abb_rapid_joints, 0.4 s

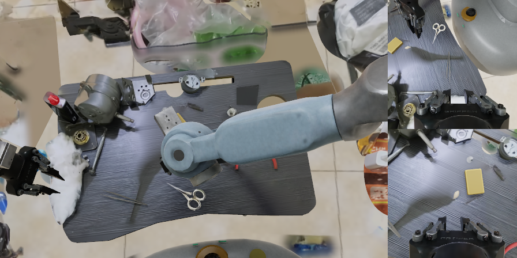R joints 5 75 -84 90 127 -18 57, 363 40 47, 16 8 -98, 41 -91 0, 27. L joints -38 -22 106 -97 -20 -11 48, 314 286 161, -16 -40 -90, -93 37 0, 25. Camera 117 35 1126, 28 -3 -96, -12 -99 0
T_ROB_R: MoveAbsJ [5.3,75.2,-83.8,89.8,127.2,-17.6,56.8], vmax, fine, tool0;
T_ROB_R: g_MoveTo 26.6;
T_ROB_L: MoveAbsJ [-37.7,-21.8,106.2,-96.9,-20.1,-10.7,48.2], vmax, fine, tool0;
T_ROB_L: g_MoveTo 25.2;

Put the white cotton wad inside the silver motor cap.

T_ROB_R: MoveAbsJ [2.0,77.6,-78.1,83.5,130.4,-15.4,60.9], vmax, fine, tool0;
T_ROB_R: g_MoveTo 25.0;
T_ROB_L: g_MoveTo 26.4;
